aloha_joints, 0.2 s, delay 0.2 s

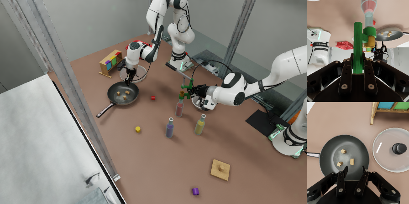R joints 3 9 0 -137 -18 153 78, 534 -508 106, 14 -14 -98, -85 -52 -5, 56. L joints -55 6 0 -125 -98 149 -61, 342 -60 277, -1 -86 -52, 100 0 -2, 21. Camera 1019 443 1100, -39 -52 -76, -80 61 0
[-0.968, 0.108, 0.006, -2.189, -1.706, 2.604, -1.073, 0.24, 0.057, 0.161, 0.001, -2.391, -0.313, 2.665, 1.366, 0.64]

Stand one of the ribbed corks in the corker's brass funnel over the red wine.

[-0.965, 0.138, 0.007, -2.192, -1.751, 2.593, -1.017, 0.00, 0.123, 0.344, -0.042, -2.271, -0.486, 2.695, 1.503, 0.63]
